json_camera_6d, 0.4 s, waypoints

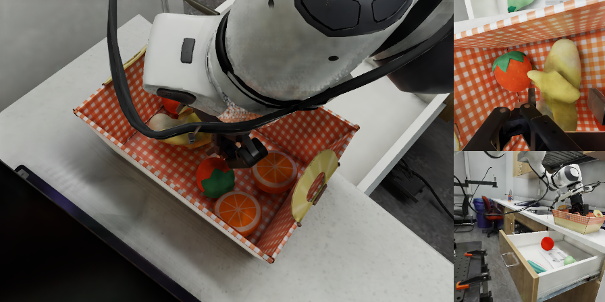R -33 -29 545, -29 19 94, 58 81 2, 60. Camera 519, 2 -45 -89
{"arm": {"position": [-0.033, -0.029, 0.545], "rotation": [0.759, -0.552, 0.347, 0.583, 0.812, 0.018], "gripper": 0.060}}

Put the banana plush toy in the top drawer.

{"arm": {"position": [-0.042, -0.030, 0.557], "rotation": [0.761, -0.529, 0.375, 0.560, 0.828, 0.032], "gripper": 0.016}}
